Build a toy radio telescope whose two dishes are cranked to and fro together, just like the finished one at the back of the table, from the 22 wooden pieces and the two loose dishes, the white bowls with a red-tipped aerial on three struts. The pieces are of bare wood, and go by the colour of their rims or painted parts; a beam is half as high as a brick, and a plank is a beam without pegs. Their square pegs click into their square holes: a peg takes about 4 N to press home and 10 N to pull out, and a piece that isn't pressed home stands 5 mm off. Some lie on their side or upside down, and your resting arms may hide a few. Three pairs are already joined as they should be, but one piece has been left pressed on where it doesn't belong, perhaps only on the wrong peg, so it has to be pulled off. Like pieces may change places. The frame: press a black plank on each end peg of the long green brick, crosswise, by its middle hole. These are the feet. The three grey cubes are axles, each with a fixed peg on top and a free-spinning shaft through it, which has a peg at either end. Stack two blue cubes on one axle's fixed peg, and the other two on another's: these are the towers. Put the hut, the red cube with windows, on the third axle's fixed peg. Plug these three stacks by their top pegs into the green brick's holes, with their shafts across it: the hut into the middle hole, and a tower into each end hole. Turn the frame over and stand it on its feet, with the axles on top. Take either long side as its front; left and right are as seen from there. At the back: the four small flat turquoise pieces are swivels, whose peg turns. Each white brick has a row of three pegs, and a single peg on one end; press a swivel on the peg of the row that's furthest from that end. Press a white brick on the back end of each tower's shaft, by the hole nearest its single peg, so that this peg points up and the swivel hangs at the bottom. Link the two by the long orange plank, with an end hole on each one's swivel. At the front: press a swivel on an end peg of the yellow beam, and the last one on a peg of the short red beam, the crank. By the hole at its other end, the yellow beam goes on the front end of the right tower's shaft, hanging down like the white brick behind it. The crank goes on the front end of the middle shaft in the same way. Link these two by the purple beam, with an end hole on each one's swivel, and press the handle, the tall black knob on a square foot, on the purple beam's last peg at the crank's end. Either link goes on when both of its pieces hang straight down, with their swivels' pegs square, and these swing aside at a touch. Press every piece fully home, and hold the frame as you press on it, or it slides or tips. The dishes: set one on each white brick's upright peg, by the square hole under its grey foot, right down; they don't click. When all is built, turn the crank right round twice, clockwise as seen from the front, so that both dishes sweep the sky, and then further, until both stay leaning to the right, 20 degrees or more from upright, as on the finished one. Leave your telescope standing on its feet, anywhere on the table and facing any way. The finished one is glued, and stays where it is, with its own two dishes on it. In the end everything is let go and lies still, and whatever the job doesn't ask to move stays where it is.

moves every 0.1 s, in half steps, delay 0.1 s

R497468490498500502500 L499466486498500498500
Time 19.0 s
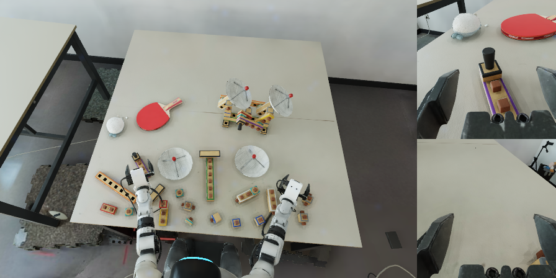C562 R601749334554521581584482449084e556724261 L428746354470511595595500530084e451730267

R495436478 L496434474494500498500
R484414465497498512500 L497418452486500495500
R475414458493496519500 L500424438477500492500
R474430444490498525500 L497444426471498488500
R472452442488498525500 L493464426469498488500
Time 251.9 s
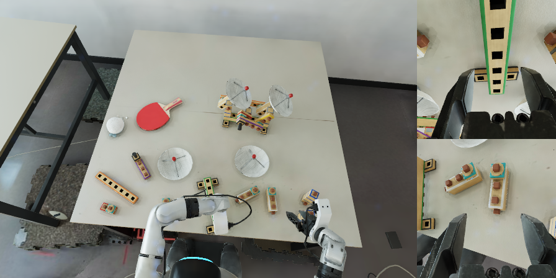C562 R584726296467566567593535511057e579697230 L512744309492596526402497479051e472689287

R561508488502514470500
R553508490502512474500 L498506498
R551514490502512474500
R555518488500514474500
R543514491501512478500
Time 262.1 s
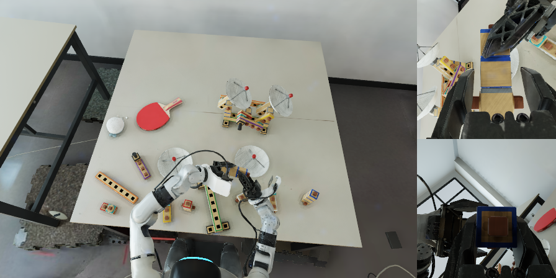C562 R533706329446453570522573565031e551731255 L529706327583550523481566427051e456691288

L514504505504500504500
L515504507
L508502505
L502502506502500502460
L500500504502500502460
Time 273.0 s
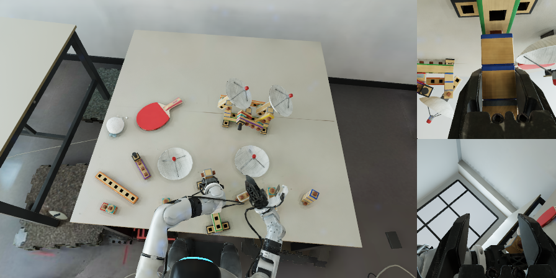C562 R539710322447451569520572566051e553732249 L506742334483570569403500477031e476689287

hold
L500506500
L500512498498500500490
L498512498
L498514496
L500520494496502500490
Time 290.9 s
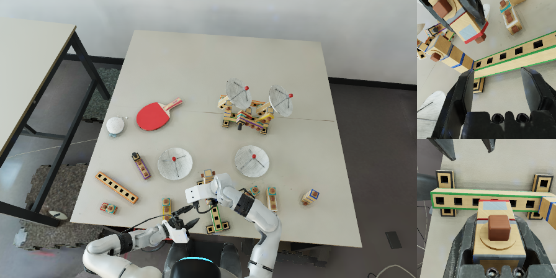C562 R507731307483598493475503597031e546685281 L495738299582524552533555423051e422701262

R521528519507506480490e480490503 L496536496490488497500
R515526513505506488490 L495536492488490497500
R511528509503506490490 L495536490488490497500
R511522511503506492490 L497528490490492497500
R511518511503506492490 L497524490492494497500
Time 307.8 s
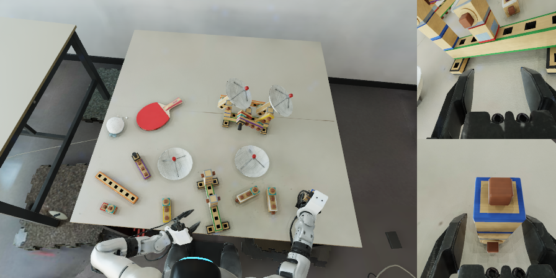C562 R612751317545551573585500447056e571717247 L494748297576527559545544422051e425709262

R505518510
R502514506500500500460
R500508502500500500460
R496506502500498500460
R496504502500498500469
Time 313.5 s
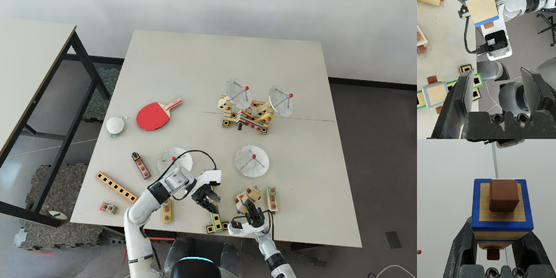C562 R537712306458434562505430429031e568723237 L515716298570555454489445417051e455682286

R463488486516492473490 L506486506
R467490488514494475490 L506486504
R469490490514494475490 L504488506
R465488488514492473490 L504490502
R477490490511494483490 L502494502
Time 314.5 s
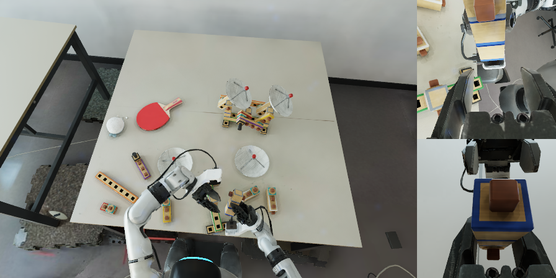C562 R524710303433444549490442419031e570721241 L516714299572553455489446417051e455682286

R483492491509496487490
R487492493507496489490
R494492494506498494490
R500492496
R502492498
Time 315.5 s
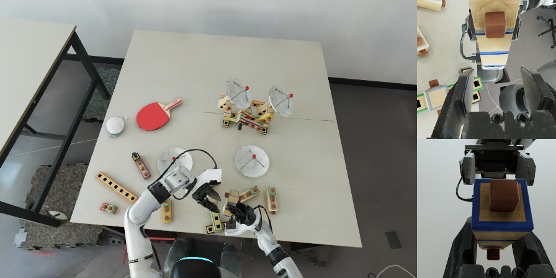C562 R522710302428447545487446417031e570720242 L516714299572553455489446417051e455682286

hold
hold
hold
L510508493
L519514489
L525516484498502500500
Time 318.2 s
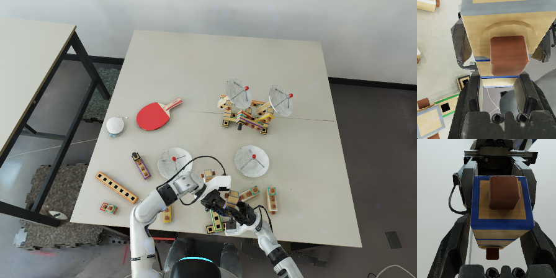C562 R522709302428447545487446417050e570720241 L523719295570554454488445417031e458685287

hold
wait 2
R522514493498502502500 L498508498508494497490
R543528485 L494518494516490495490
R566534498486510505500 L497518486518490493490
R575530513476514508500 L501516484518492493490
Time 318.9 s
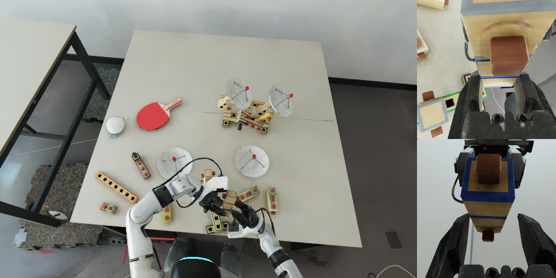C562 R526712300428448546487445417051e571719240 L521722296573556461493450414031e454686287

R563522518477514510500 L503510488514494493490
R556520528473514510500 L499512488516492493490
R551520537467516512500 L499516488520490493490
R553526541459518513500 L497518486522488493490
R553530541457518515500 L499516484522490493490
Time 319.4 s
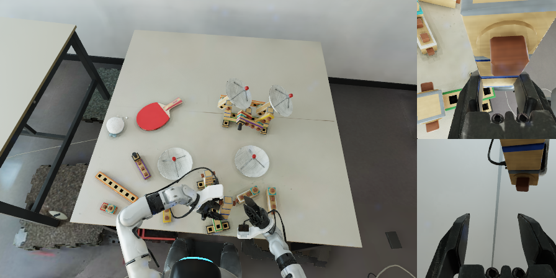C562 R538717305437455563483429432051e573716237 L519726294577558475499462408031e446689285

R551534537457516513500 L497518486522488493490
R548536533457514513500 L499518486523490490490
R548538529457514513500 L497518488526488492490
R546540525457514515500 L497518488526490492490
R542542521457512515500 L497518488526488492490
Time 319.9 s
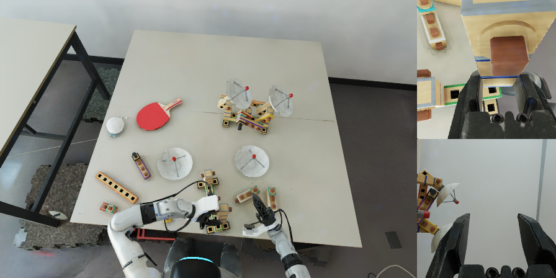C562 R547725311448473581485410460051e575713237 L517732291582557492508476403031e439694281

R539544517457512517500 L497520488526488492490
R537546514457510517500 L495522486524488492490
R533548508455508517500 L493522486524490492490
R530548504455506517500 L495528488522492495490
R526546500457506517500 L497532488520492495490e491542481
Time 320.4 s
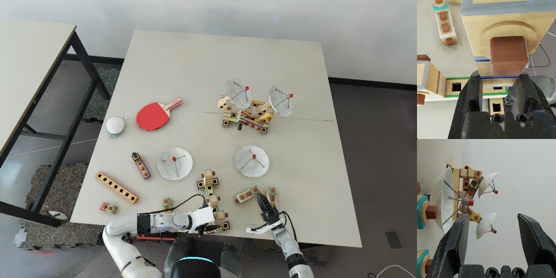C562 R554735314456495590494401492051e576711237 L515737290584554510518492402031e434699277

R522546495457504517500 L499526490512496497490e495536486
R517546491457504519500 L503514492508502497490
R513542487457502521500 L506498498506504498490
R509540483457500521500 L506500496
R505536480459498521500 L505498492
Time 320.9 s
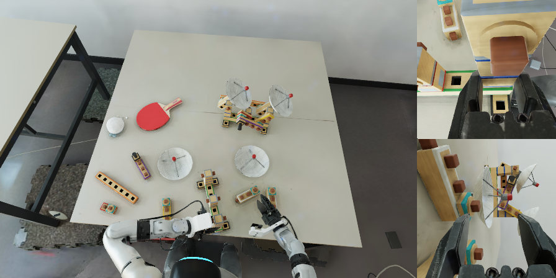C562 R557744312456519588507403524051e576709237 L515741289584552517521498402031e433704275

R500534476459496523500 L505498492
R494530474462494525500 L503498492
R490526473462494525500 L503500492
R486522469462492525500 L504498494
R482516467464490527500 L504498496
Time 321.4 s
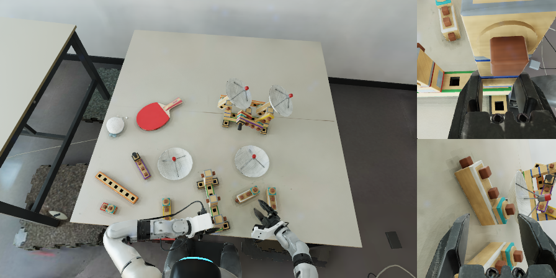C562 R554751306447536577520417552051e577708238 L515741289584552516520498402031e433704275

R480508465466488528500
R477504463468488530500
R471498462472486530500
R469492462474484532500
R465484462476480534500
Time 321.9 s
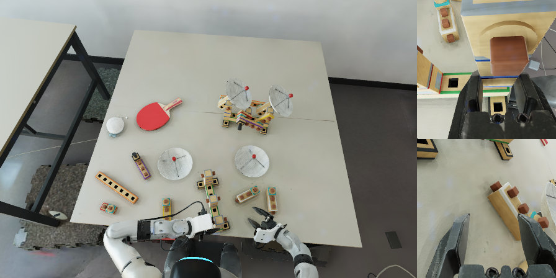C562 R548752298431540560528438573051e577709239 L515741288584551516520498402031e433704275

R463478460480478535500
R465470460486478535500
R465466460490476535500
R467464460496474534500
R469466462502476532500
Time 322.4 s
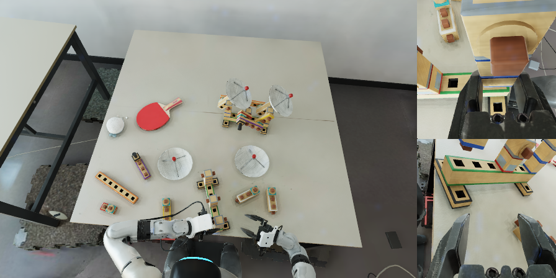C562 R539747289412526540526456586051e576711240 L515741288584551516519498402031e434705275

R482476473503484522500
R486484477509488513500
R487492479511490511500
R485496479511490509500
R489498483509492507500
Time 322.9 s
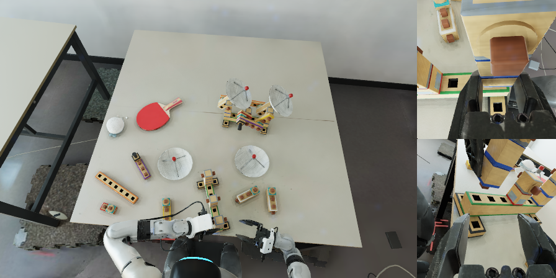C562 R533742283405510528521455587051e574714240 L515741288584551516519498402031e434705275

R493500484506492506500e489520491
R495500488504496504500e491518489
L498504500
R504500502 L500508500
R504504500 L500510502
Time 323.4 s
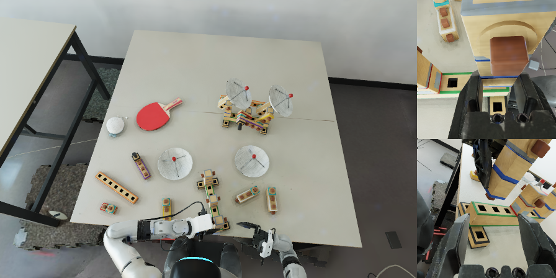C562 R531742281403505524519452585051e572718239 L515741288584551516519498402031e434705275

R504504500 L500510502
L498512500
L498512498
Re495508492 L498508500
Re495508492 L498506500
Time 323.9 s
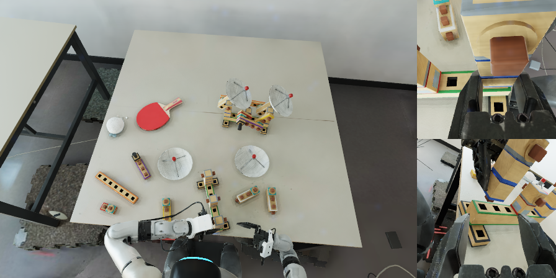C562 R531742281403506524519452586051e572718239 L515743289584551516520498402031e434706275

hold
hold
hold
hold
hold
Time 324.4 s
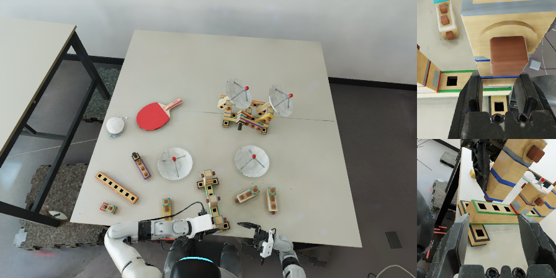C562 R532742281403506525519452586051e572718238 L515743289584551516520498402031e434706275

hold
hold
hold
L502500498
L504502496
L504504496
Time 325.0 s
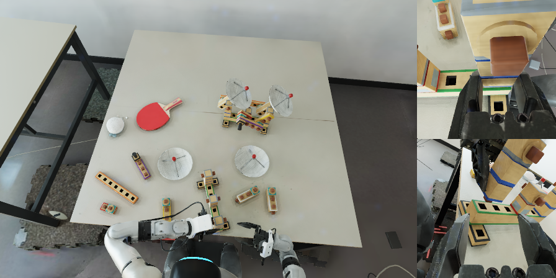C562 R532742281403506525519452586051e572718238 L515744288584551516519498402031e434706275

L502506498
L500506500
L498506502
L500506500
L500506500
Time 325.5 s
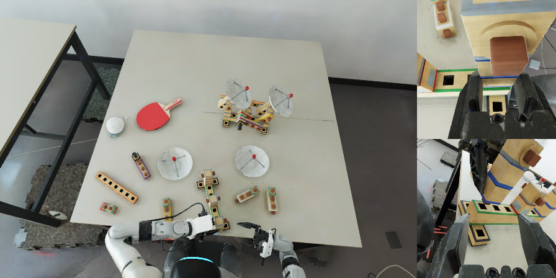C562 R532742281403506525519452586051e572719238 L515745288584551516520498402031e434707275

L500504500
hold
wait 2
L502502498
hold
L502502500
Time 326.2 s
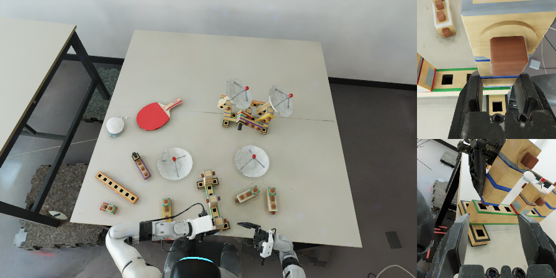C562 R532742281403506525519452586051e572719238 L516746288584551516519498402031e434707274

L500504502
L500506500
L500506500
hold
hold
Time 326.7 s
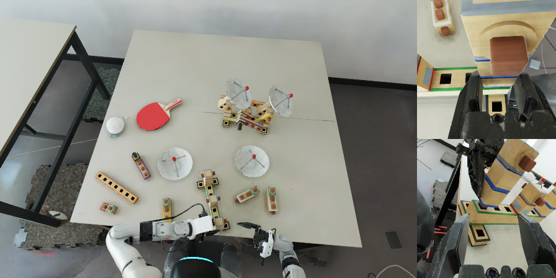C562 R532742281403506525519452586051e572719238 L516747288584551516520498402031e434708274

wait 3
L500502500
L500504500
L500506500
L500506500
L500504500
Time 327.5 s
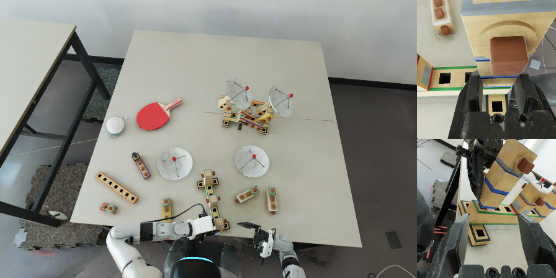C562 R532742281403506525519452586051e572719238 L516747288584551516520498402031e435709274

hold
hold
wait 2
L500508500
L498512498
L498512500
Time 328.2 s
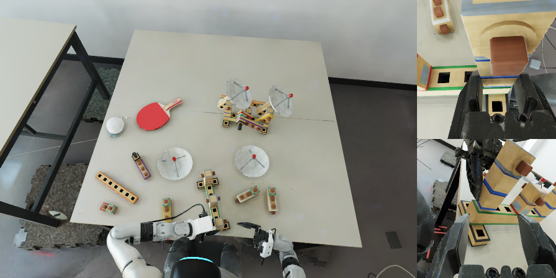C562 R532742281403506525519452586051e572719238 L516748288585551516520498402031e435709274

L496514498500500504490
L494520498498498506490
L494520498498498506490
L492518497496498506490
L492518497496500506490
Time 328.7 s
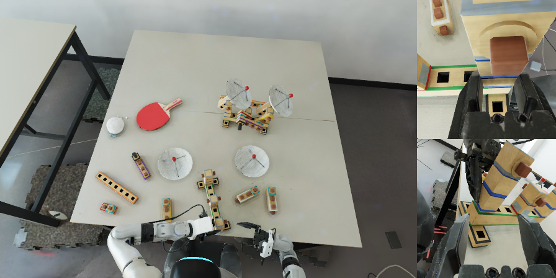C562 R532742281403506525519452586051e572719238 L516749288585549516520498402031e435710274

L492518497496500506490
L492518499498500506490
L490518499499498508490
L490518497499498508490
L492518497497498508490
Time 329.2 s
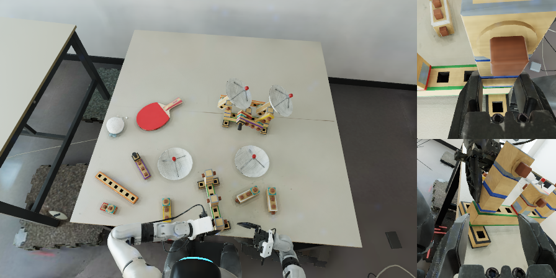C562 R532742281403506525519452586051e572719238 L516749288586549516519498402031e435710274

L492518497497500508490
L492514497496500506490
L492512499
L494508498
L494508498
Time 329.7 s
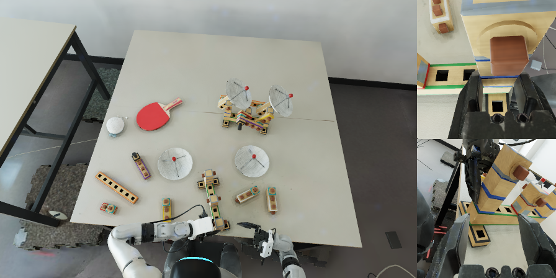C562 R532742281403506525519452586051e572719238 L516750288585550516520498402031e435710274

L496506498
L496506498
L496506498
L496506498
L496506498
L496506498
L496506498
L496506498
L496506498498500502514
L496506500500500502511
L496506500500500502509
L498498506
L498498506
L498500506
R515502507492514503507 L492488505
R529504514486528503507 L484478503
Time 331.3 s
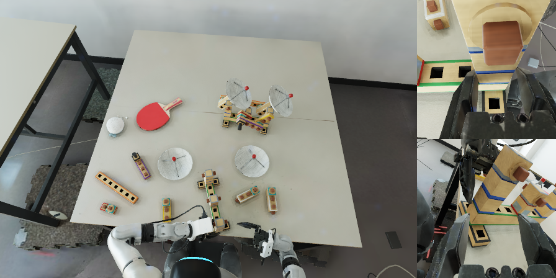C562 R532742281403506525520452586052e572718237 L515751287584552515519497402041e435710274

R539504519482538503500 L480470499
R542504523480538501500 L488462497
R542502523480538503500 L496450496501502490500
R542502525480540503500 L500442496503502486500
R542502523480540503500 L500442494503504486500
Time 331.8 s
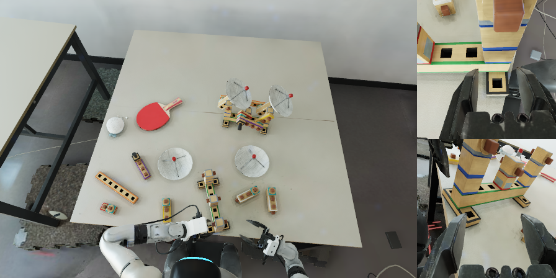C562 R540744284414509550544466583057e574714232 L508749287581557516521498402041e430705271

R542504523480540501500 L500442496505504486500
R542504523480540503500 L506448496505504486500
R542504523482540503500 L510456497503504488500
R544502525482540503500 L516464499503504488500
R546502523480540503500 L516468501505502488500
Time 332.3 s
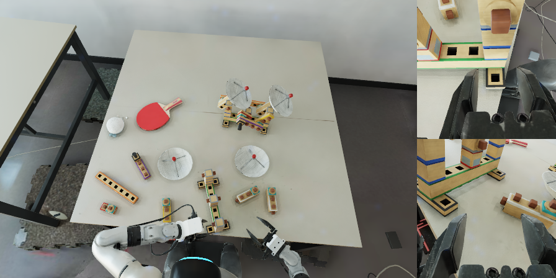C562 R548745288432518571568479570057e577708228 L505744286582555516521497402041e427701269

R546504523480542503500 L516474501505502490500
R544504523480542505500 L516474501505502490500
R544504523480542503500 L514474503505502490500
R546504521480542503500 L514474503503504490500
R545506519478540503500 L512478503503502492500
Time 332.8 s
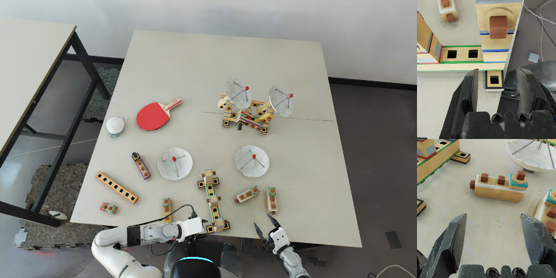C562 R557746293456529585587490549057e578701227 L506742286583554516521498402041e427701269

R545506519478540503500 L508488501
R545506519478540503500 L504494500
R545506519478542503500 L504496500
R545506519480540503500
R541506517482538503500e500492504
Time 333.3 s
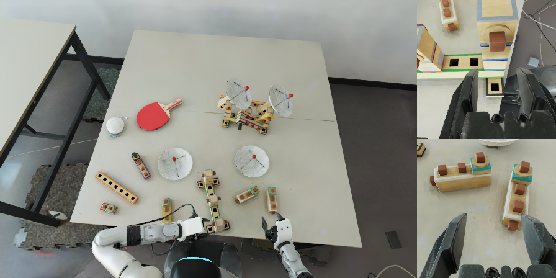C562 R566747297481542589598499521057e579695228 L507740286584551516520498402041e427701269

R531506512486526503500
R519506515492516501500
R511510515496508498500
R509512513500506498500
R513514509498506498500
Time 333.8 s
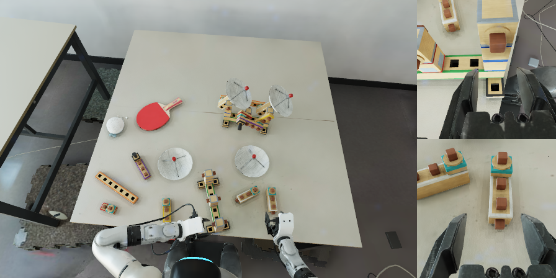C562 R570749300494549587600502506057e579696229 L508740286584551516520498402041e427701269

R513512509498506498500
R511510511
R509512509498504496500
R509506507
R506502504
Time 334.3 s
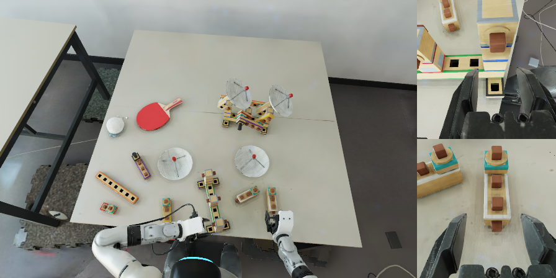C562 R571752302497551586600503502057e579700230 L507740286584551516520498402041e427701269

R506498502
R504496504
R504496504
R504496504
R502496502
R502496502
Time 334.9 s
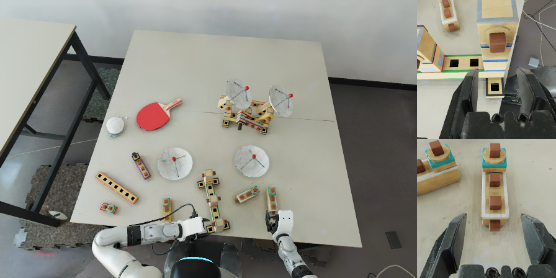C562 R572753302498552586600502502057e579700230 L508740286584551516520498402041e427701269

R500496502
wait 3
R501512512
R501522522
R503528520
R505528512
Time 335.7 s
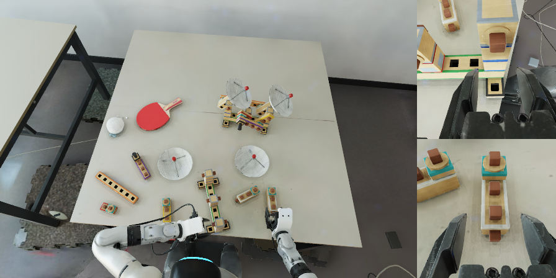C562 R572753305498550587600501501057e578703232 L508740286584551516520498402041e427701269

R503524510498500498500
R501522510
R501520510
R502514506
R500514506
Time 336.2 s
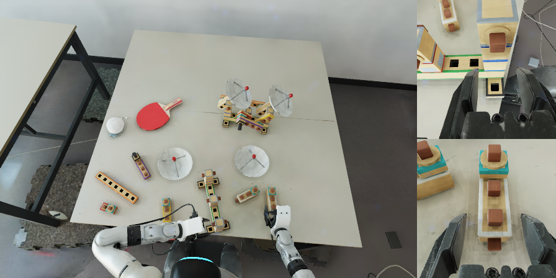C562 R572757308499550587600500501057e577708234 L508740286584551516520498402041e427701269

R500514506
R499516510
R500512506
R498508502500498500460
R498506500500498500460
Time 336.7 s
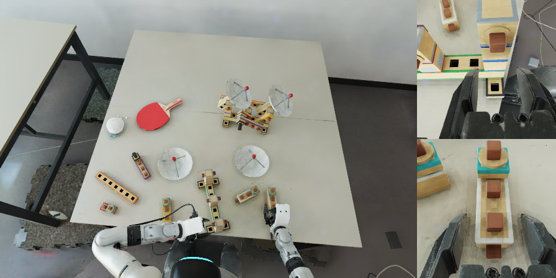C562 R573760310499550586600500501050e576710235 L508740286584551516520498402041e427701269

R498504500500498502460
R498504500500500502469
R498504498498500502469
R498504498498500502469
R498504498
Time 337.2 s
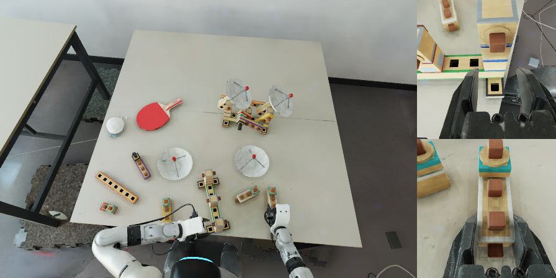C562 R573760310498550587600500502032e576710235 L508740286584551516520498402041e427701269

R498502498
R498502498
R498504498
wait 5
R500472500500500502490 L486478497498500504500
R500442502498500506490 L472456494499500510500
R501418514499498522490 L464440496495502514500
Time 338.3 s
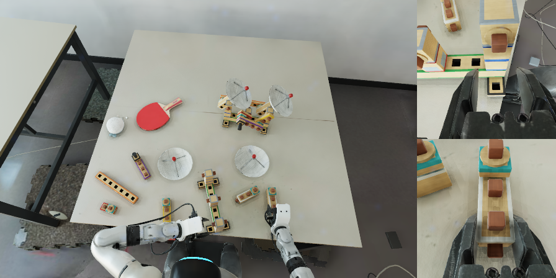C562 R573759309497552585600501503031e577708235 L506738287583553517521499402041e427698269

R504400532504500534490 L464442500493502517500
R498416536503500542490 L465444512491500519500
R494428536503500544490 L463448521489500521500
R492438537501500544490 L464454534489498521500
R494442534501500540490 L465458546489496521500
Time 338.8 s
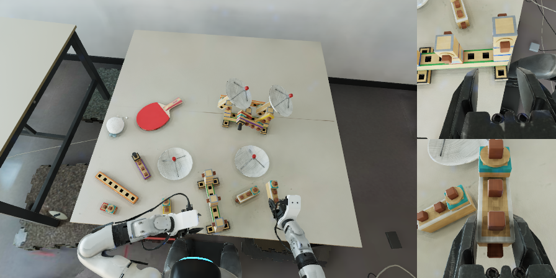C562 R571744313480552583596529505031e579700237 L499724289576564514518501402041e424685266

R490446535501500540490 L470466558489494521500
R486450535501502540490e496520522 L475470568491494521500
R480454535499502542490e492528525 L477478576493494520500
R478454536499500542490 L478482584495494518500
R476452538503500540490 L482490587495492518500
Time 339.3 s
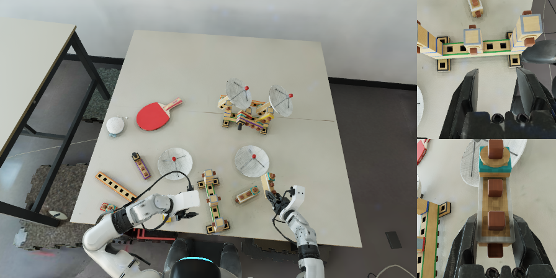C562 R565737319462546580581558505031e578702242 L495717300565575510517498401041e430680271

R470460534501502540490 L482494589497492518500
R462468535499502542490 L486498587499494516500
R456470535499500542490e476536538 L486498589499494514500
R450478535497500542490e471544538 L490500591501494514500
R454474537499502540490 L490500591501492514500
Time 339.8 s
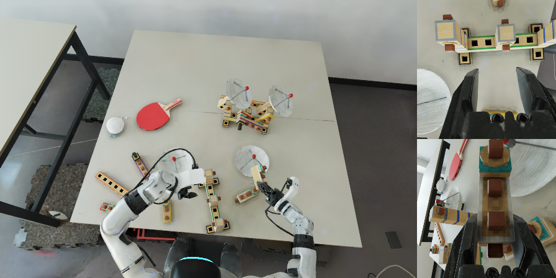C562 R554732326446533577557582504031e574708250 L495716316556583507518496402041e442678280

R451474539501502538490 L494514585501494512500
R444476538501502540490 L493522581503492510500
R436480538501502540490 L492524559504492506500
R436482538501502540490 L488524537504492504500
R462480531502504526490 L487514519504494504500
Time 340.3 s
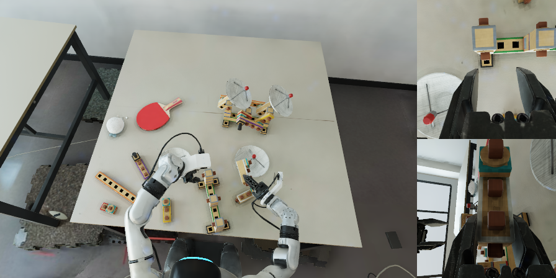C562 R540732332436518575528596501031e566716258 L497721330551586507519496402041e456681286

R462484529502504524490 L493506513
R454486529502502526490e456520527 L493502511
R450486531502500526490e450518531 L493502509
R464490525503502518490 L493500509
R473492520503504510490 L493498509
